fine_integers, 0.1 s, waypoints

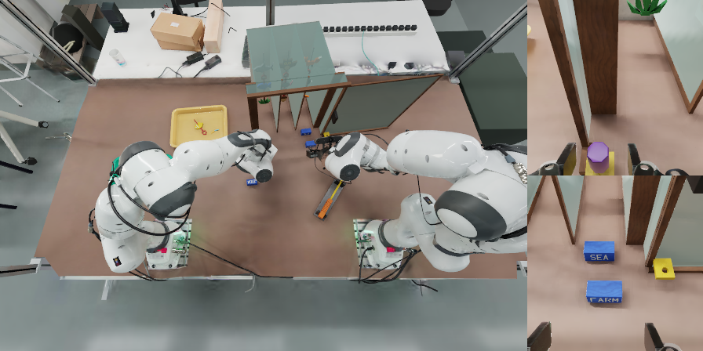R 418 -243 116, 64 7 -77, 12 -99 0, 80. L 487 67 53, 76 10 -64, 13 -99 0, 47. Camera -33 28 1051, 32 1 -95, -1 -100 -2
41788,-24257,11647,-29140,-1799,-10558,8028,48697,6659,5325,-27914,-1781,-13105,4699

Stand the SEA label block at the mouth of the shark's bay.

41787,-24212,11624,-29074,-1849,-10595,8003,48484,6890,5407,-27966,-1819,-13089,4725
